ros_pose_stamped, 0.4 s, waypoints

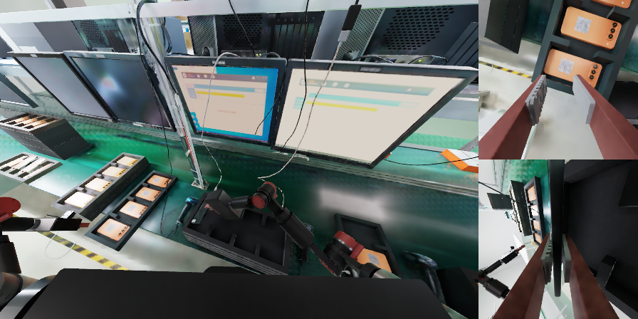R 412 151 205, 25 72 -64, -20 -61 -77, 9. L 339 739 149, 35 1 -94, 3 -100 0, 30. Base. Head 0 41. Camera 108 -3 789, 73 2 -68, 3 -100 -1
right_pose: {position: {x: 0.4116, y: 0.1510, z: 0.2046}, orientation: {x: -0.895, y: 0.146, z: -0.070, w: 0.417}}
right_gripper: {position: 0.0087}
left_pose: {position: {x: 0.3390, y: 0.7386, z: 0.1488}, orientation: {x: -0.984, y: -0.014, z: -0.176, w: 0.002}}
left_gripper: {position: 0.0298}
base: {forward: 0.0000, left: 0.0000, turn_left: 0.000}
head: {pan: 0.000, tilt: 0.720}

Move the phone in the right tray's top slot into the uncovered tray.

right_pose: {position: {x: 0.4117, y: 0.1639, z: 0.1573}, orientation: {x: -0.896, y: 0.140, z: -0.068, w: 0.415}}
right_gripper: {position: 0.0000}
left_pose: {position: {x: 0.3387, y: 0.7388, z: 0.1488}, orientation: {x: -0.984, y: -0.013, z: -0.176, w: 0.002}}
left_gripper: {position: 0.0300}
